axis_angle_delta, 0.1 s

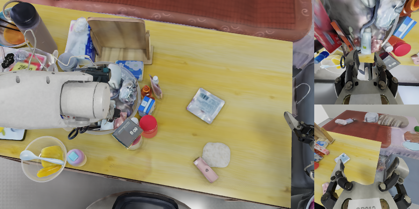R 456 -342 237, 92 26 -29, 28 -96 1, 126. L 379 191 120, 16 1 -99, 13 -99 1, 44. Camera 172 2 890, 33 6 -94, 17 -98 0

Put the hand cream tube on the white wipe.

left position: 0.4 0.3 -0.6; rotation: 0.85 -0.48 -0.22 0.9; gripper: 4.3
